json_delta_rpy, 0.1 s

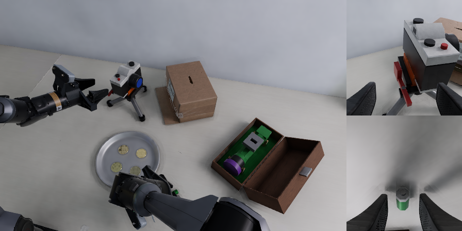R 219 -5 19, 36 -36 -86, 69 73 -1, 32. L 445 301 148, 84 -44 -31, -46 -89 3, 63. Camera 1 -67 688, 58 15 -80, 25 -97 0

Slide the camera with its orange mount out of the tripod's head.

{"left": {"position": {"x": -1.8, "y": -6.1, "z": 0.5}, "rotation": {"roll": -0.5, "pitch": -0.9, "yaw": 1.7}, "grip": 0.64}}
